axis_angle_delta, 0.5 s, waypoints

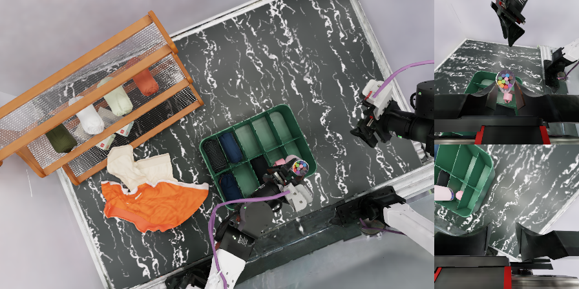R 285 -294 195, 48 31 -82, 55 -84 0, 56. L 238 -88 215, 24 -96 -15, -97 -23 -4, 38. Camera 349 85 898, 3 -1 -100, -38 -92 0

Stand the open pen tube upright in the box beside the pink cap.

right position: 0.3 0.2 0.5; rotation: 0.83 -0.56 0.02 2.2; gripper: 5.6
left position: 0.3 -2.6 -0.3; rotation: -0.52 -0.37 0.77 4.8; gripper: 0.0
